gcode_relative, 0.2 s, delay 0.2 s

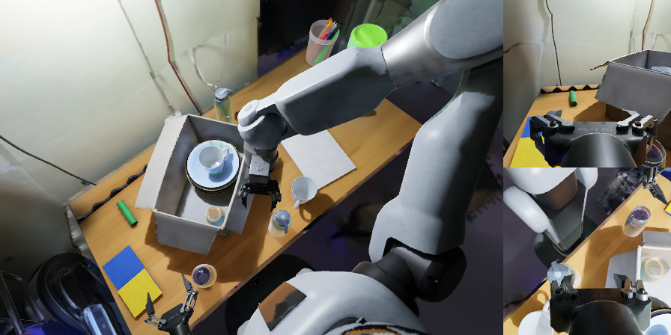R 275 -120 229, -28 25 -93, 72 69 -3, 69. L 294 211 150, 95 -16 -27, -16 -99 2, 102. Camera 147 11 963, 30 -25 -92, -63 -77 0

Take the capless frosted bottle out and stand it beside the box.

T1 G91 G1 X14.2 Y16.6 Z-0.4 A0.0 B0.1 C4.8 S69.6
